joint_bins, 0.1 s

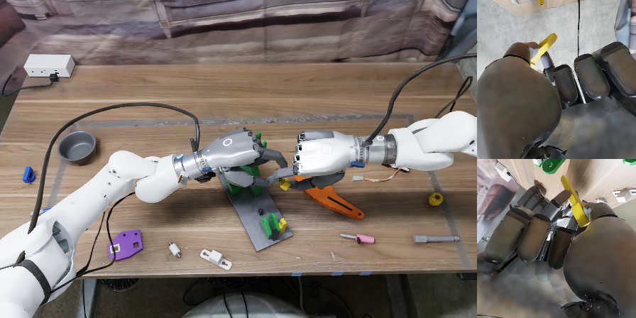R joints 38 -64 -123 -95 -55 36 -50, 440 -79 201, 16 50 -85, -20 -83 -53, 12, tips -38 -151 233, -38 -174 233, -14 -141 137, 7 -140 130, 21 -146 122. L joints 10 31 68 -56 48 -61 46, 468 -73 187, -7 -78 -62, 55 -55 63, 8, tips -53 161 214, -55 178 216, -25 149 131, -6 151 126, 10 156 118. Camera 37 28 877, 57 -1 -82, -3 -100 0

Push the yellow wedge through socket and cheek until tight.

128 128 128 128 128 128 128 0 128 128 128 128 128 128 128 128 128 128 128 128 128 128 128 128 128 128 129 126 128 126 70 127 127 129 128 129 128 128 128 128 128 128 128 128 128 128
